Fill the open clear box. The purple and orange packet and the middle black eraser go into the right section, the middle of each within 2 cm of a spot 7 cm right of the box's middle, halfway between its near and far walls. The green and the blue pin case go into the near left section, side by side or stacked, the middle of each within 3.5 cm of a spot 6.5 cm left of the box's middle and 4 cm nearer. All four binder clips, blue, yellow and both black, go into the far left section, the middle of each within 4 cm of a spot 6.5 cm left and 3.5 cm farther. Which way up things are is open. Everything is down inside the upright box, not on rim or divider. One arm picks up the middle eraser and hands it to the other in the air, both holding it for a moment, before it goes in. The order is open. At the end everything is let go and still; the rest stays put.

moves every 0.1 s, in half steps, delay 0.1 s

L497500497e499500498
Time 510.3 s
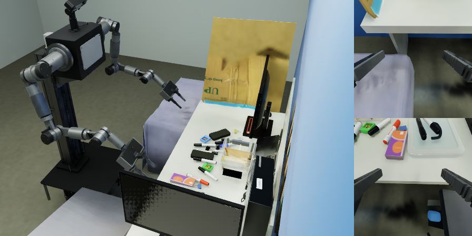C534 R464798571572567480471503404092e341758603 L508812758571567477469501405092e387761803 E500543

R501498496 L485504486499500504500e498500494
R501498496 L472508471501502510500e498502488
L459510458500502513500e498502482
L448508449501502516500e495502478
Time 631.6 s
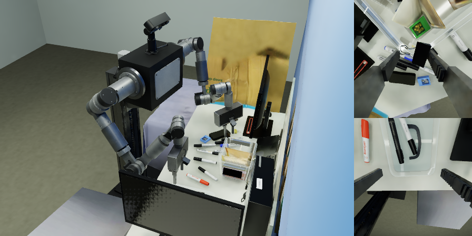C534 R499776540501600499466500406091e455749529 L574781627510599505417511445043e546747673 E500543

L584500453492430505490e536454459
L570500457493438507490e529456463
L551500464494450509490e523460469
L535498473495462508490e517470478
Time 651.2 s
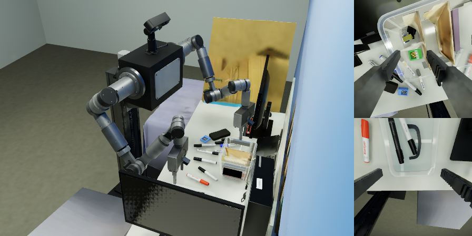C534 R499776540501600499466500406091e455749529 L585773614503600493437497423042e558738668 E500543

L420480542501566494500e514516541
L413484557502570496500e513516544
L412490567503572498500e512514542
L415494579506572499500e511512540
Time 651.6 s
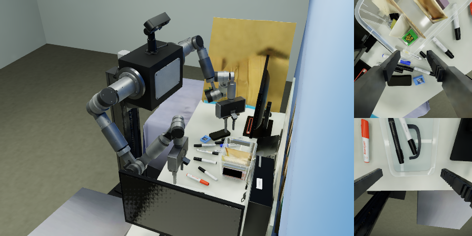C534 R499776540501600499466500406091e455749529 L567769623503600492407500463042e561741677 E500543

L422496584509570499500e509510537
L434498583509564499500e507508534
L447498578507556500500e505508530
L461498567506548501500e504506526
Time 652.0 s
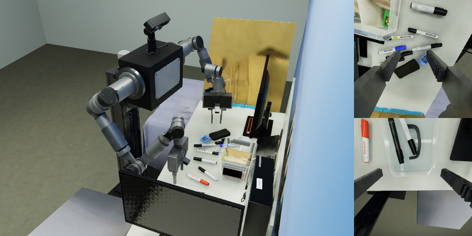C534 R499776540501600499466500406091e455749529 L552768641501600497401501513042e563743684 E500543

L472498550504534500500e503504520
L484500531503520501500e502502511
L493500511501508502500e500500504
hold
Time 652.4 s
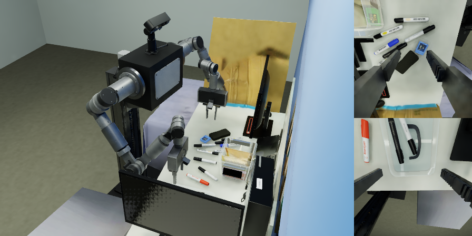C534 R499776540501600499466500406091e455749529 L546768649500600500406500535042e563744688 E500543

hold
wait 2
L498502501e497502502
L496512500499502503500e492508510
L490524499499506506500e483516522
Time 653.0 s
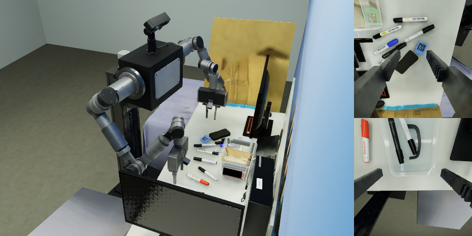C534 R499776540501600499466500406091e455749529 L546769650500600500407500536042e563745689 E500543

L486536500499508506500e474524530
L482546502499510506500e465530538
L484552505497512507500e459532547
L486556508498512504500e456532554
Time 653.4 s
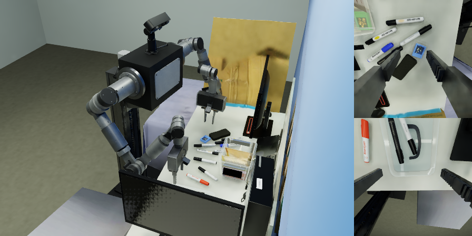C534 R499776540501600499466500406091e455749529 L543777650496600499410497542042e557750696 E500543

L488560515498514501500e452528556
L491562520497518499500e448526561
L491562524499518498500e447522559
L495558529502518496500e449516555
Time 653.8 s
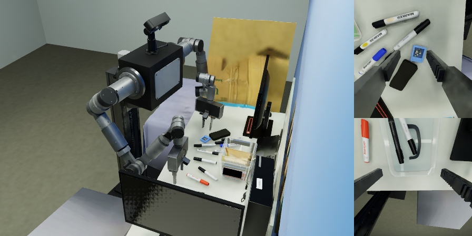C534 R499776540501600499466500406091e455749529 L541790653495600497416497554042e547756708 E500543

L497552530503520493500e454512550
L497546530503518493500e456508546
L499536529503516493500e463504539
L499526522502512496500e474502530
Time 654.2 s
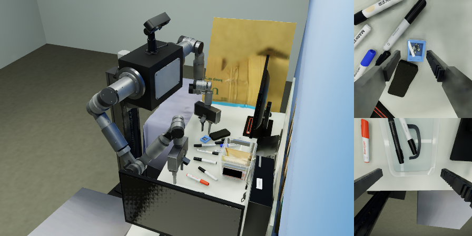C534 R499776540501600499466500406091e455749529 L541800659499600499424500565042e537759717 E500543

L499514513501508497500e485500517
L500504507e494500509
hold
hold
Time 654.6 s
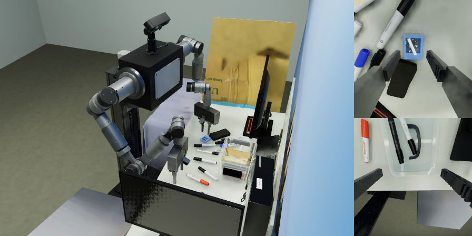C534 R499776540501600499466500406091e455749529 L541803661501600500427500569042e534759721 E500543

hold
hold
L500510500500500500512
L500520500500500500512
L501522502501500502505e470504505
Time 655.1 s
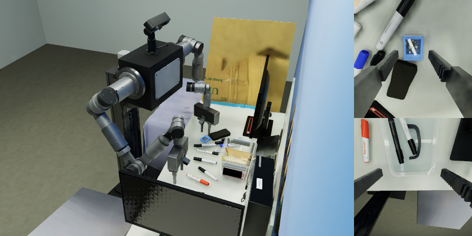C534 R499776540501600499466500406091e455749529 L541805661501600500428501569051e534759722 E500543

L501518502e462506500
L500516500
L501516502
L500514500
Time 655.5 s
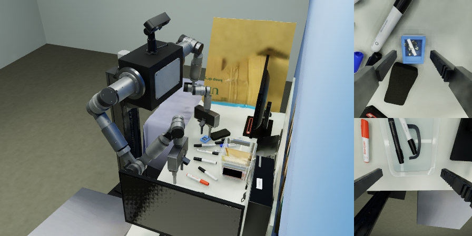C534 R499776540501600499466500406091e455749529 L541809661500600500428500569053e529760723 E500543

L500510500e473504498
L500508500e469504496
L497508499
L498508501
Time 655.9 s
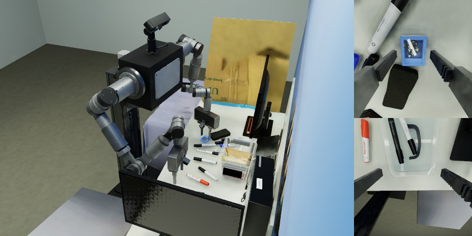C534 R499776540501600499466500406091e455749529 L541811661500600500428500569053e525760723 E500543

L500508500
L500508500e480502498
L500508500e477502498
L498508501
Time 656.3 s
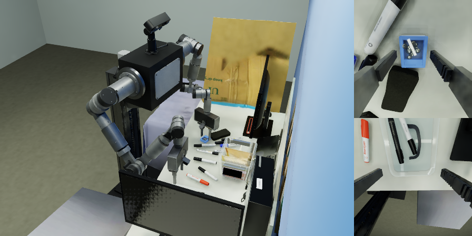C534 R499776540501600499466500406091e455749529 L541813661500600500428500569053e524760723 E500543

L500506500
L500506500
L500506500
L500508500
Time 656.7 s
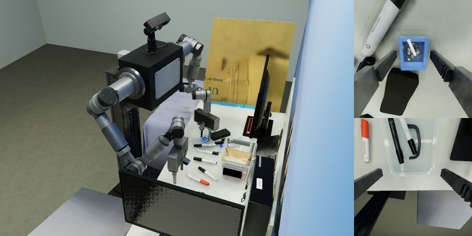C534 R499776540501600499466500406091e455749529 L541814661500600500428500569053e522760724 E500543

L500508500e483500499
L501506502e482500497
L498506501
L498504501500500500460
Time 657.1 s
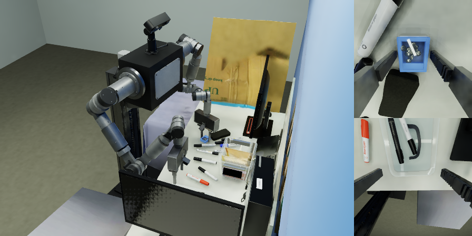C534 R499776540501600499466500406091e455749529 L541816661500600500428500569053e520760724 E500543

L500500500500500500460
L500498500500500500460
L500500500500500500460
L500500500500500500460
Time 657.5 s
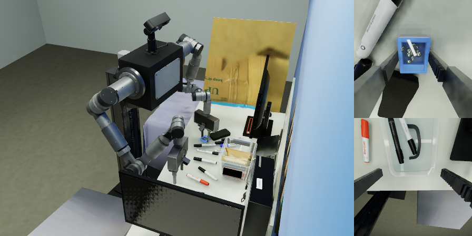C534 R499776540501600499466500406091e455749529 L541817661500600500428500569042e520760723 E500543

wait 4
L505492492e508500490
L514468470499496503490e532504464
L524438445496494505490e561502431
L535412431496494505490e582496409
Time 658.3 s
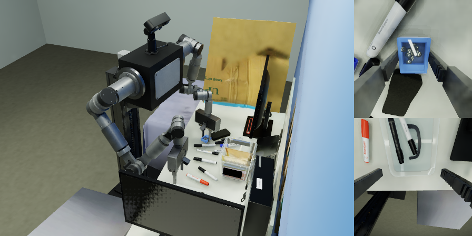C534 R499776540501600499466500406091e455749529 L543812658498600500426499567043e525760718 E500543

L542392431e595482391
L543382440499504498490e595468391
L541388456501508494490e585460402
L536406471502506492490e568458420
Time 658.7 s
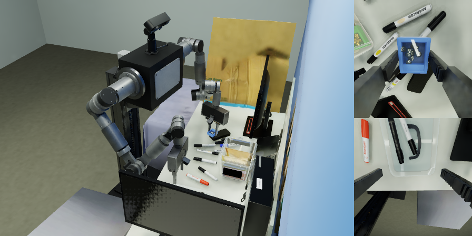C534 R499776540501600499466500406091e455749529 L551790645497600500426498567042e542757698 E500543

L523440484501504494490e540470451
L510476494e514488482
L502494499
hold
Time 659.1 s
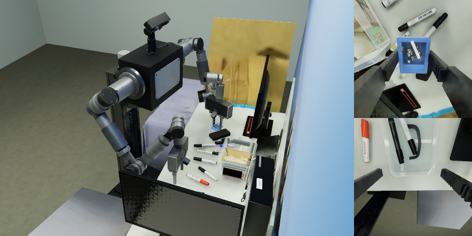C534 R499776540501600499466500406091e455749529 L555779642501600500428500569042e551751688 E500543

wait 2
L506500491499496498490e502498496
L523502472499486498490e506492482
L542506450500476500490e509484469
L555506433499468498490e512478455
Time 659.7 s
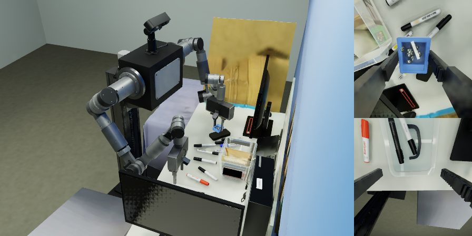C534 R499776540501600499466500406091e455749529 L558780638500600501423500564042e551750686 E500543

L562506429499464498490e512474450
L563506430500464500490e513470449
L556504439500468500490e511470453
L542504455498476501490e506476464
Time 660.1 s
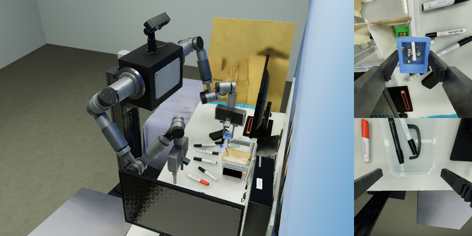C534 R499776540501600499466500406091e455749529 L571782624501600501409500541042e554745676 E500543

L525502472498486501490e503486479
L510500489500494500490e504492491
hold
hold
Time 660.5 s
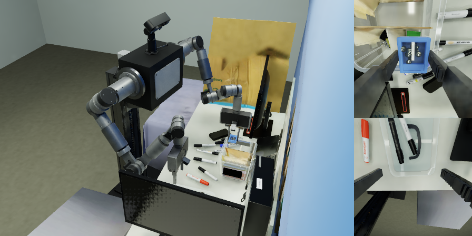C534 R499776540501600499466500406091e455749529 L575782619500600501405500533042e554743672 E500543

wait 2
L507508496
L516516492
L511510495
L502514499
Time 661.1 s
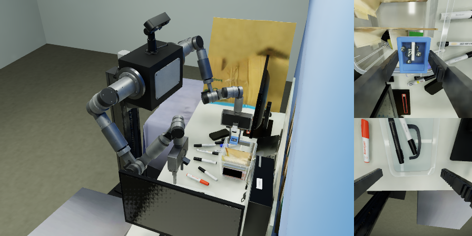C534 R499776540501600499466500406091e455749529 L577784618501600501405500532042e555742672 E500543

L497522499
L497526502
L497528502
L497528499
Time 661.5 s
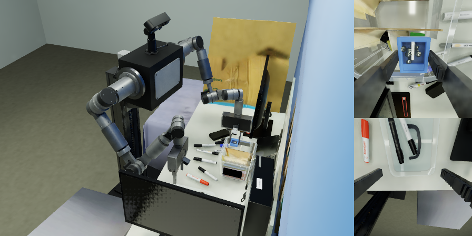C534 R499776540501600499466500406091e455749529 L577788617501600500405501532042e554744674 E500543

L497526499
L497526502
L498522501
L497518499
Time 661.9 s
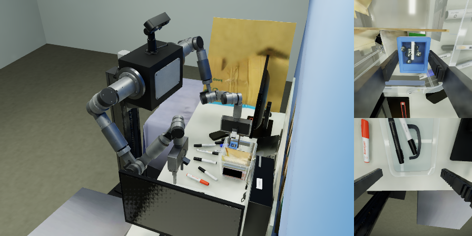C534 R499776540501600499466500406091e455749529 L577794617501600500405501532042e553745676 E500543

L497518499
L498518501
L498516501
L498514501
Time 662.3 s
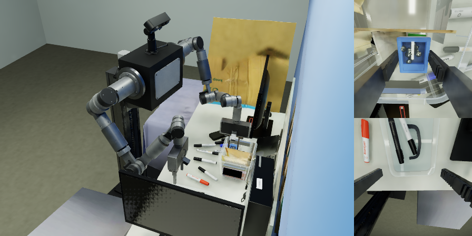C534 R499776540501600499466500406091e455749529 L576798617501600500405501532042e552746677 E500543

L498512501
L498512501
L498510501
L498508501
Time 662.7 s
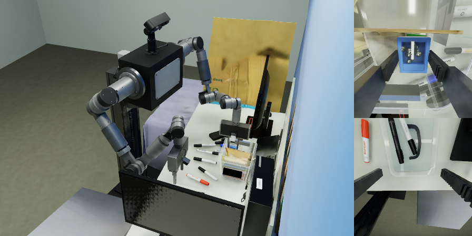C534 R499776540501600499466500406091e455749529 L576801617501600500405501532042e552747678 E500543

L500508500
L500508500
L500508500
L498508501
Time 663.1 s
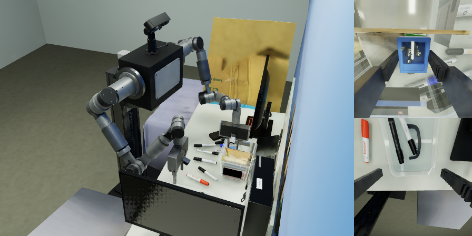C534 R499776540501600499466500406091e455749529 L576803617501600500405501532042e551747678 E500543

L498506501
L500506500
L500508500
L498508501
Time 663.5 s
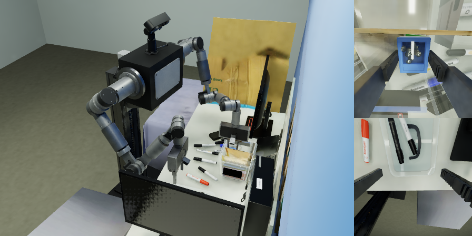C534 R499776540501600499466500406091e455749529 L576804617501600500405501532042e551748678 E500543

L498506501
L500506500
L500506500
hold
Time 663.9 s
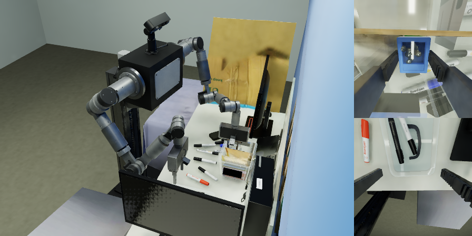C534 R499776540501600499466500406091e455749529 L576806617501600500405500532042e551748679 E500543

hold
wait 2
L500500500500500500514
hold
hold
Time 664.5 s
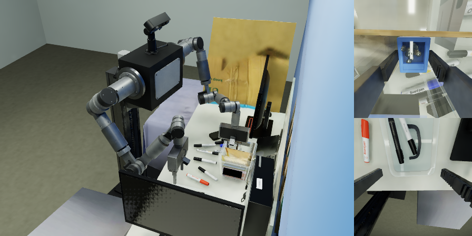C534 R499776540501600499466500406091e455749529 L575806617501600500405500532046e551748679 E500543

L500500500500500500496
hold
hold
hold
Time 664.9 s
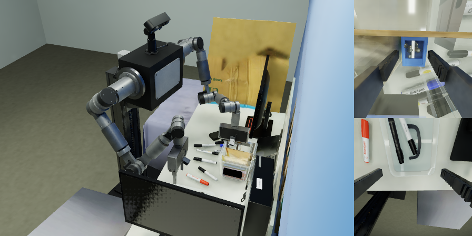C534 R499776540501600499466500406091e455749529 L575806617501600500405501533046e551748679 E500543

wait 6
L502488499
L503476498
L503472498
L502470499
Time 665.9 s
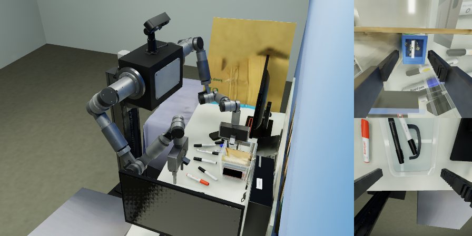C534 R499776540501600499466500406091e455749529 L576804617501600501405500532046e551748678 E500543

L502470499
L503472498
L503474498
L502472499
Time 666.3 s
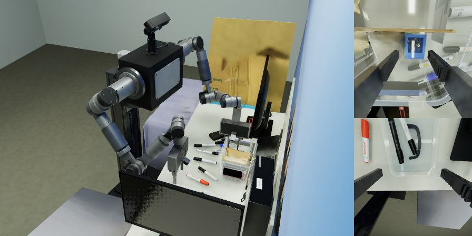C534 R499776540501600499466500406091e455749529 L576798617501600501405500532046e552746676 E500543

L503472498
L503472498
L502472499
L503472498
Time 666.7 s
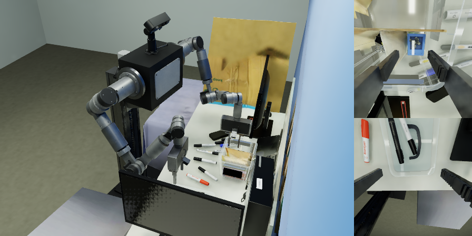C534 R499776540501600499466500406091e455749529 L577792617501600501405500532046e554745674 E500543

L503472498
L502472499
L502472499500500500540
L501472497500500500540
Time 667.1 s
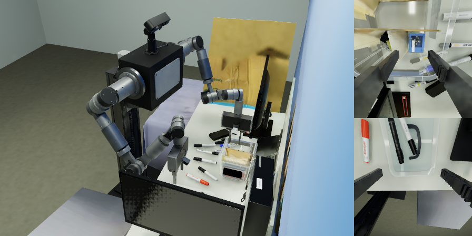C534 R499776540501600499466500406091e455749529 L577786617501600501405500532051e555743672 E500543

L499472498500500500536
L500472500500500500522
L500476500500500500509
L500476500
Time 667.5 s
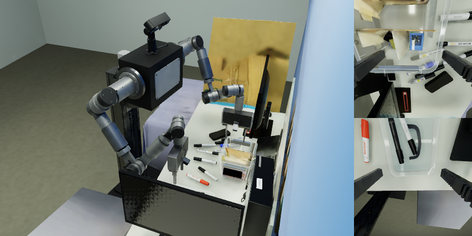C534 R499776540501600499466500406091e455749529 L577780617501600501405500532091e556740670 E500543

L500472500
L499472498
L499472498
L500476500
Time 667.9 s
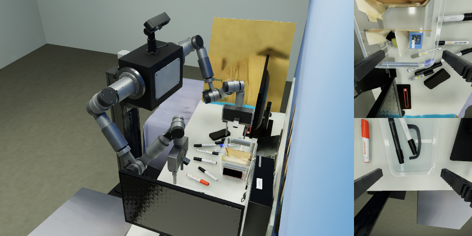C534 R499776540501600499466500406091e455749529 L577775617501600501405500532091e557738668 E500543

L500488500
hold
hold
hold
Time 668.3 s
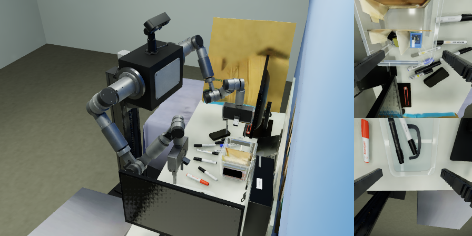C534 R499776540501600499466500406091e455749529 L577773617501600501405500532091e557737667 E500543

hold
hold
hold
hold
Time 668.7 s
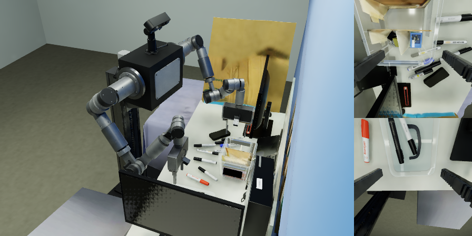C534 R499776540501600499466500406091e455749529 L577773617501600501405500532091e557737667 E500543

hold
hold
hold
hold
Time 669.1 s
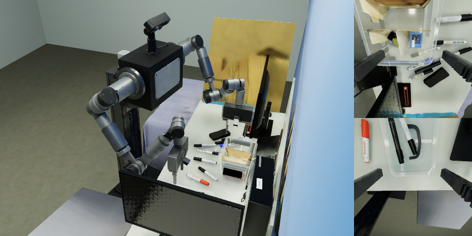C534 R499776540501600499466500406091e455749529 L577773617501600501405500532091e557737667 E500543

hold
hold
hold
hold
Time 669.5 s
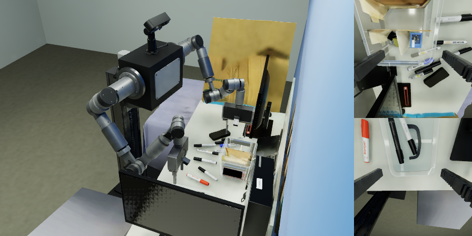C534 R499776540501600499466500406091e455749529 L577773617501600501405500532091e557737667 E500543

done
